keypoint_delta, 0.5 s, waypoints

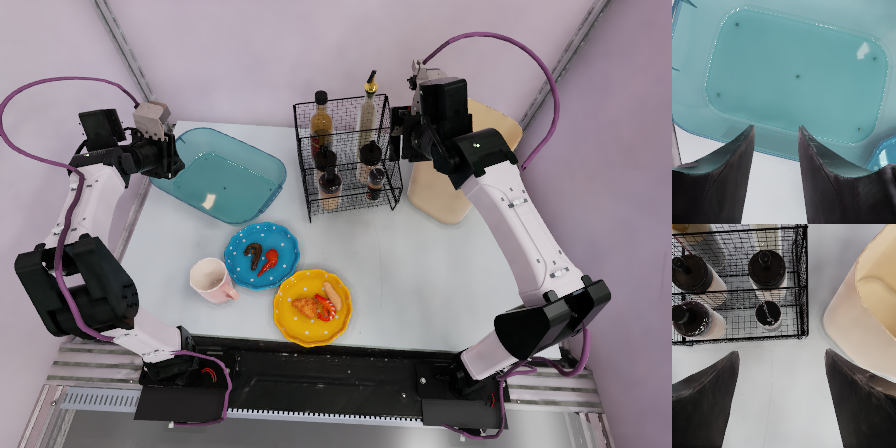R 160 538 519, -13 55 82, 99 1 14, 62. L -371 658 561, 23 59 77, 96 -1 -28, 30. Camera 864, 2 86 51, 100 -2 0

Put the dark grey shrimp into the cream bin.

R436548473488517481495516492 L500500500496500501505500499
